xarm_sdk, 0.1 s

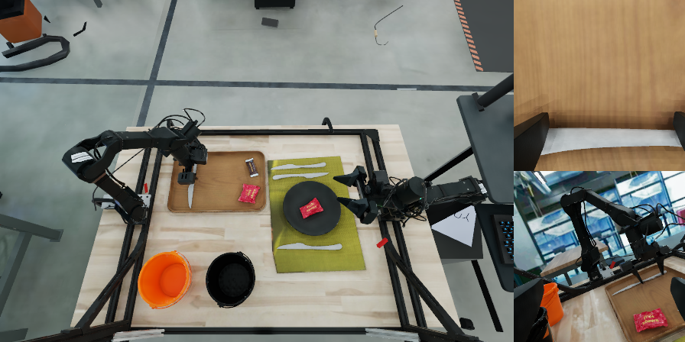R 15 -224 236, 16 98 15, 92 -10 -37, 80. L 197 267 16, 1 -18 -98, -100 2 -1, 79. Camera -254 5 919, 44 1 -90, -1 -100 -2
right.set_servo_cartesian([14.9, -224.4, 236.3, -68.4, -66.7, -29.5])
right.set_gripper_position(850)
left.set_servo_cartesian([196.8, 266.9, 16.5, -179.2, -10.6, -91.1])
left.set_gripper_position(839)

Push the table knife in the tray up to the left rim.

right.set_servo_cartesian([14.9, -224.3, 236.2, -68.5, -66.8, -29.4])
left.set_servo_cartesian([197.1, 283.1, 15.7, -179.2, -10.2, -91.3])
left.set_gripper_position(850)
